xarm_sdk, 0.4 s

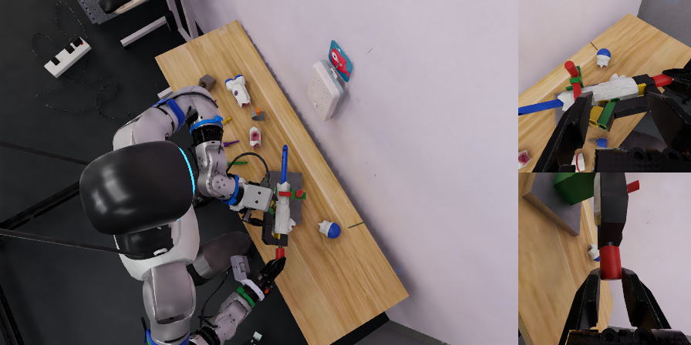R 212 -137 103, 86 47 -21, 32 -15 94, 22. L 221 -21 175, 64 -43 -64, -57 -82 -1, 60. Camera 148 -161 1067, 8 26 -96, 95 -30 0
right.set_servo_cartesian([211.6, -136.7, 103.4, 102.8, -16.2, 115.1])
right.set_gripper_position(234)
left.set_servo_cartesian([220.8, -21.1, 174.6, -179.1, -50.4, -35.4])
left.set_gripper_position(640)

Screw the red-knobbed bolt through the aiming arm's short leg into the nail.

right.set_servo_cartesian([209.9, -132.0, 106.7, 137.3, -41.4, 97.4])
right.set_gripper_position(0)
left.set_servo_cartesian([220.7, -21.2, 174.6, -179.1, -50.4, -35.4])
left.set_gripper_position(644)
